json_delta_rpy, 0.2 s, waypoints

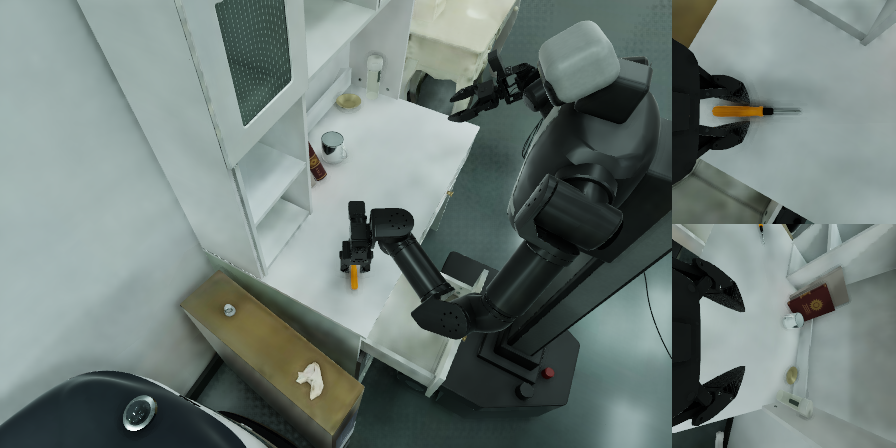R 375 -331 216, 78 23 -59, 27 -96 -3, 92. L 403 259 17, 6 -12 -99, -87 -49 1, 30. Camera 160 805 1118, 28 -50 -82, -87 -49 0

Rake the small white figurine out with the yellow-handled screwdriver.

{"left": {"position": {"x": -4.9, "y": 11.9, "z": 1.4}, "rotation": {"roll": -9.4, "pitch": -5.6, "yaw": 0.9}, "grip": 0.34}}
